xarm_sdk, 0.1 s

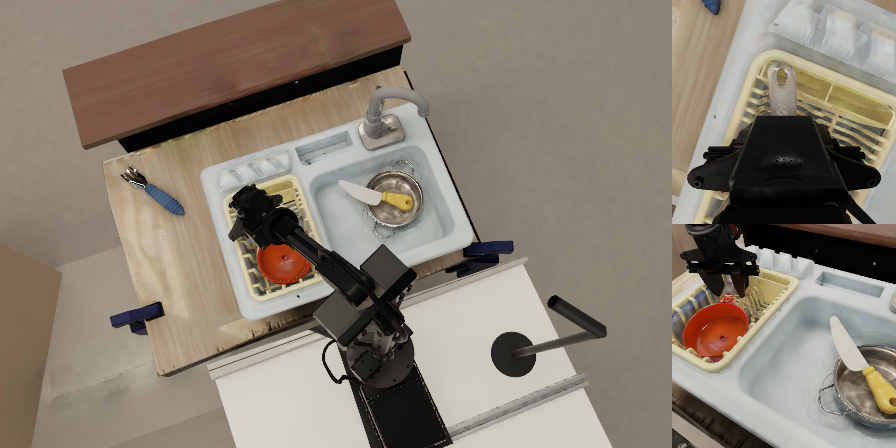R 266 98 69, 18 6 -98, 31 -95 0, 30. Camera -36 81 1001, 26 -10 -96, -38 -92 0
arm.set_servo_cartesian([266.4, 98.1, 68.9, 179.8, -11.0, 18.4])
arm.set_gripper_position(455)

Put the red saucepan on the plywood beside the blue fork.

arm.set_gripper_position(454)
